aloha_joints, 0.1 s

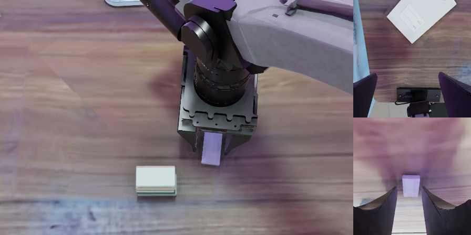R joints 41 111 72 -51 -1 47, 221 -76 16, -1 1 -100, -9 -100 -1, 34. L joints 12 86 110 -88 5 9, 274 359 306, 45 1 -89, 3 -100 0, 87. Camera 0 -28 708, 34 -1 -94, 1 -100 1
[0.214, 1.502, 1.924, -1.529, 0.084, 0.155, 1.00, 0.723, 1.943, 1.263, -0.890, -0.014, 0.817, 0.39]

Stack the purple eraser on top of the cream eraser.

[0.214, 1.502, 1.924, -1.529, 0.084, 0.155, 1.00, 0.723, 1.947, 1.260, -0.887, -0.003, 0.814, 0.39]
